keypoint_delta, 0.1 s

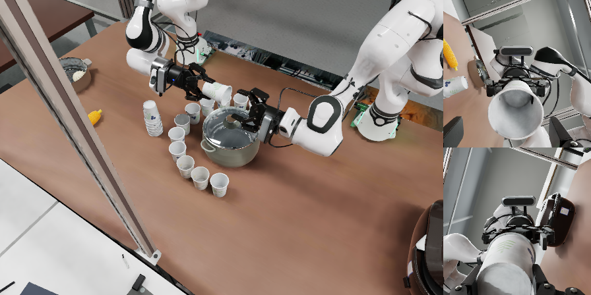R -42 712 798, 86 -1 -52, -17 94 -31, 56. L 41 719 739, -85 -1 53, 19 -94 29, 89. Camera 1090, 0 80 61, 100 1 0

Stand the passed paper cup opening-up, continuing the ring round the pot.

R501505497492542485505467511 L505498503498498501499506497
